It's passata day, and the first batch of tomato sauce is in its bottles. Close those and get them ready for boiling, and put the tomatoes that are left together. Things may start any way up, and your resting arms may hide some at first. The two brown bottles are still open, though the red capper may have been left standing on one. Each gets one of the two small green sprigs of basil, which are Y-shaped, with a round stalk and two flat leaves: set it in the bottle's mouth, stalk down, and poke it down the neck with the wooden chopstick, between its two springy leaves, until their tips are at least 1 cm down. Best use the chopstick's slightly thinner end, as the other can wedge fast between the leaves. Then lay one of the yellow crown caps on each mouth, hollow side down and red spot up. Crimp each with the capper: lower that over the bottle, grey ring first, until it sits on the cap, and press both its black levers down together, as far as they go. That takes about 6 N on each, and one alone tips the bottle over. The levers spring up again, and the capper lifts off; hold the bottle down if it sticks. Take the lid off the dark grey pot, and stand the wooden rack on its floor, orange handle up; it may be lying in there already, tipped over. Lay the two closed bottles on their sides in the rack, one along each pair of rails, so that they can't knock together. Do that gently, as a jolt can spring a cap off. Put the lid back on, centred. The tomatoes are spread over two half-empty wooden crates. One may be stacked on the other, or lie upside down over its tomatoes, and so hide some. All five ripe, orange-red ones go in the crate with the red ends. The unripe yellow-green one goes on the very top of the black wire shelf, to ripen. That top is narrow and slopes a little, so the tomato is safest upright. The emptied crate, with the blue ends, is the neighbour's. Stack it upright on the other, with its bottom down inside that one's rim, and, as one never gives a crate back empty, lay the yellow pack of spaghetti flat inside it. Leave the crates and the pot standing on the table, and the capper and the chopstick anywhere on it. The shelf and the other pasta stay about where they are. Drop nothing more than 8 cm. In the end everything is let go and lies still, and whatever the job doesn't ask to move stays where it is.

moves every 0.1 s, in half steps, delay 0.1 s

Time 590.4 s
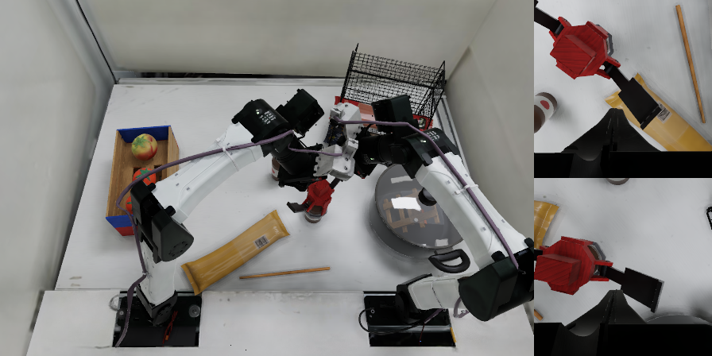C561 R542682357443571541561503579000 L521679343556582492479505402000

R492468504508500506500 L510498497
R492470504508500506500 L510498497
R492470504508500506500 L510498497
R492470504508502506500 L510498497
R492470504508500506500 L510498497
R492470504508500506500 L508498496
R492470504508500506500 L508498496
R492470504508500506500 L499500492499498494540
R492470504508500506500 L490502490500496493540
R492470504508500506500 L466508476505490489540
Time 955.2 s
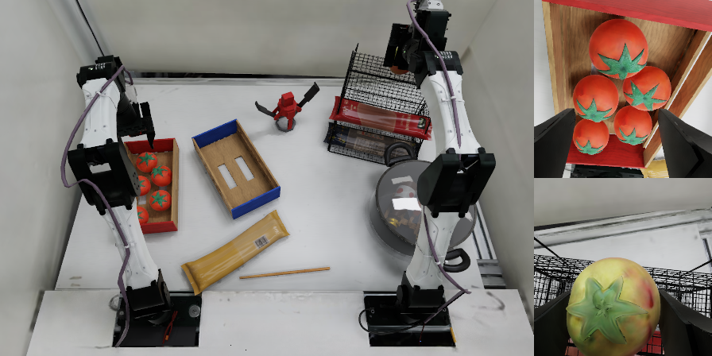C561 R587667437513546588599502484065 L412707389494599509596503526069

R502496494
R502498494
R499500494
R499502494
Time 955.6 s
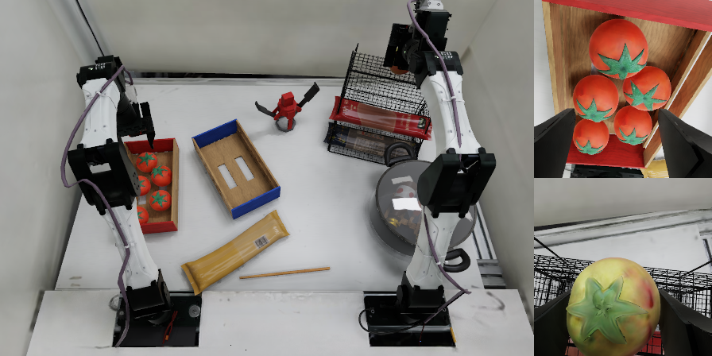C561 R587667437513546588599502485065 L412707389494599509596503526069

R496504495
R496506495500498500500
R496508495
R496508495
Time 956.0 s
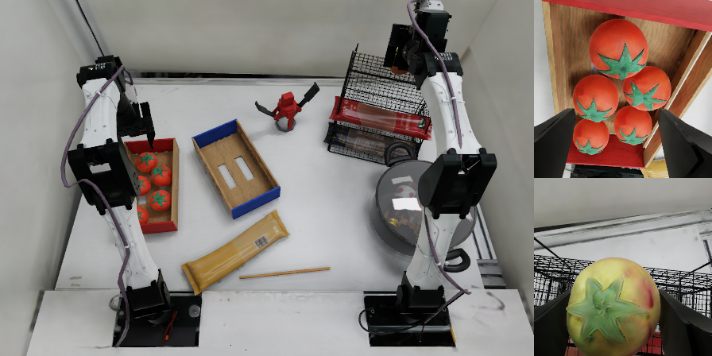C561 R587667437513545589599502485065 L412707389494599509596503526069

R498508496
R498508496
R498508496
R498508496
R498508496
R498508496
R498508496
R498508496
R498508496
R498508496
R498508496
R498506496
R498508496
R498508496
R498508496
R498508496
R498508496
R498508496
R498508496
R498508496
R498508496
R500506497
R500506497
R500506497
R500506497
R500506497
R500506497
R500506497
R500506497
R500506497
R500506497497500500524
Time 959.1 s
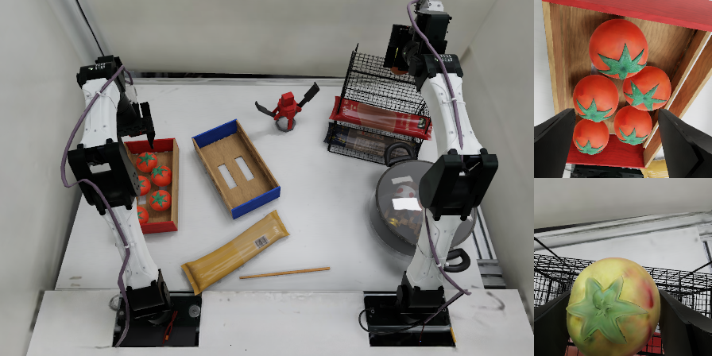C561 R587667437513544589599502485065 L412707389494599509596503526069

R500506497497500500524
R498504499497500500519
R498490506
R499482512507500500500
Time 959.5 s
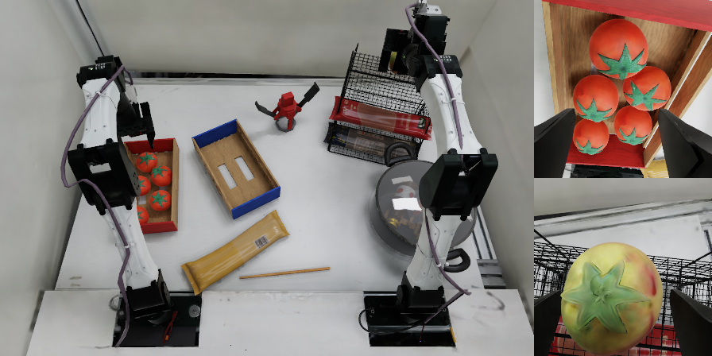C561 R587671435513549586599501485087 L412707389494599509596503526069

R498478513510500500500
R500476514510500500500
R497470508510500500500
R494464501512500501500
R491450484512500501500
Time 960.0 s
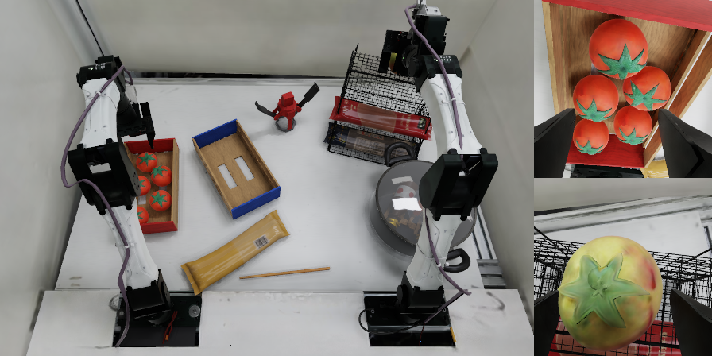C561 R587671435513550586599501485087 L412707389494599509596503526069

R490434469512500501500
R488412455514500500500
R489398449516502501500
R488402448516502501500
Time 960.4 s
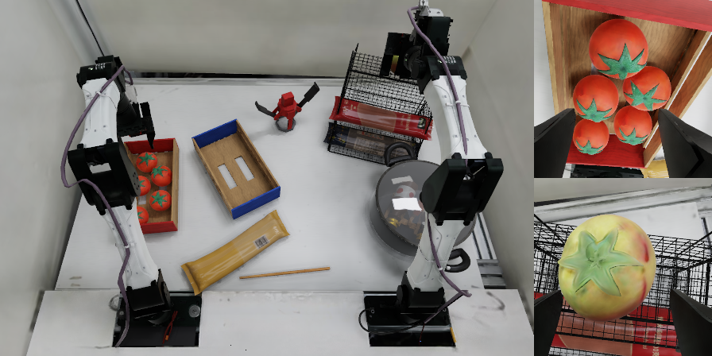C561 R587668429513551585599501485087 L412707389494599509596503526069

R484414450513502502500
R485438462509502501500
R487454474507502500500
R491468489507502500500
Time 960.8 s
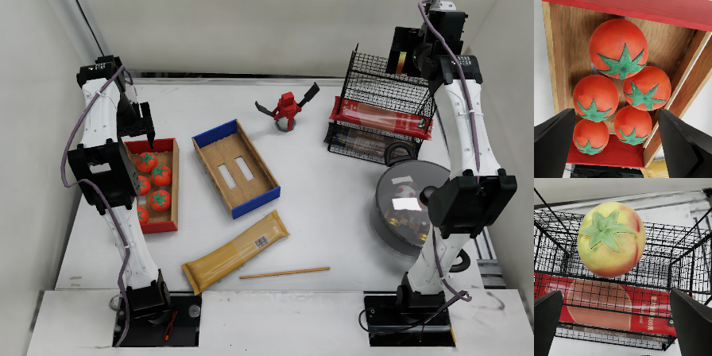C561 R586658421512549587599501486087 L412707389494599509596503526069

R494474498509504501500
R496472502509504501500
R497470505512504501500
R495466507512504501500
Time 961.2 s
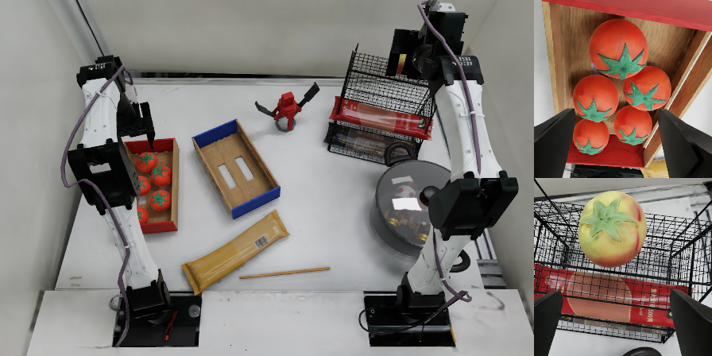C561 R585658419512551585599501486087 L412707389494599509596503526069

R497464508514504500500
R497464508514504500500
R496464509514504500500
R496462509514504500500
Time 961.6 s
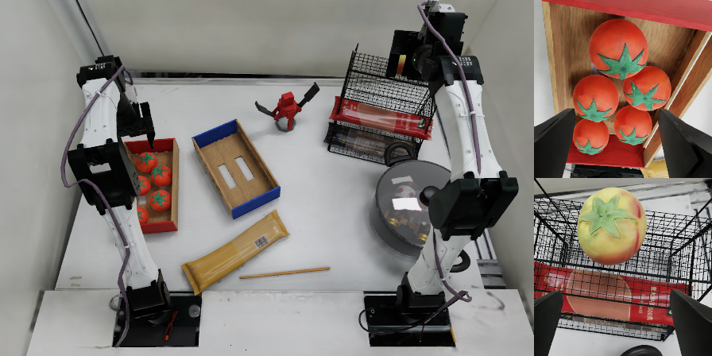C561 R585659419512551585599501486087 L412707389494599509596503526069

R496462509514504500500
R496462509514504500500
R496462509514504500500
R496462509514504500500
R496462509514504500500
R498462510513502502500
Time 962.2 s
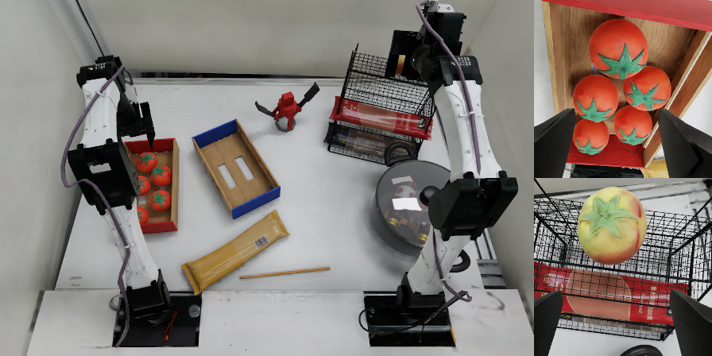C561 R585659418512551585599500486087 L412707389494599509596503526069

R500466510513502502500
R500468510512502504500
R501472508512502504500
R501472508510502502500
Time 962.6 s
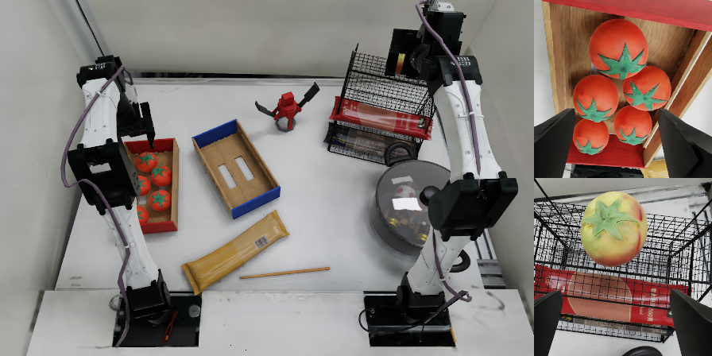C561 R585658419513550586599500485087 L412707389494599509596503526069

R501474508510502502500
R501476508510502502500
R501476508510502502500
R501476508510502502500
R501478508508502503500
